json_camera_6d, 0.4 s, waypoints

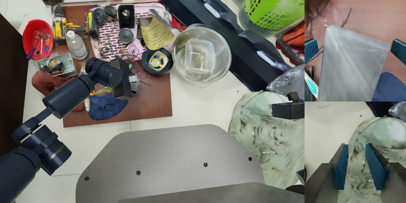R 468 18 766, -11 -5 99, 99 -9 11, 22. L -85 -76 953, 36 13 93, 15 97 -19, 92. Camera 974, 10 -22 -97
{"right": {"position": [0.468, 0.018, 0.766], "rotation": [-0.088, -0.995, -0.056, 0.990, -0.094, 0.109], "gripper": 0.022}, "left": {"position": [-0.085, -0.076, 0.953], "rotation": [0.922, -0.208, -0.328, 0.150, 0.970, -0.192], "gripper": 0.092}}

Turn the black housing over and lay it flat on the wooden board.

{"right": {"position": [0.468, 0.018, 0.766], "rotation": [-0.088, -0.994, -0.059, 0.989, -0.094, 0.111], "gripper": 0.022}, "left": {"position": [-0.081, -0.075, 0.962], "rotation": [0.914, -0.210, -0.347, 0.154, 0.971, -0.184], "gripper": 0.092}}
